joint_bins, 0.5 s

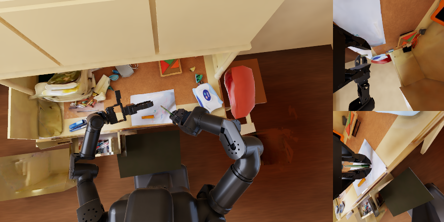R joints 47 -151 -25 -113 61 -17 5, 451 -147 62, 27 27 -92, -73 68 -1, 12. L joints -43 27 -33 -75 98 60 -10, 529 -24 123, 22 -95 -22, -34 -28 90, 49. Camera 279 -84 1187, 18 -2 -98, -13 -99 0

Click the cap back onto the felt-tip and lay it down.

126 122 135 139 131 112 112 0 125 136 135 123 141 137 136 136
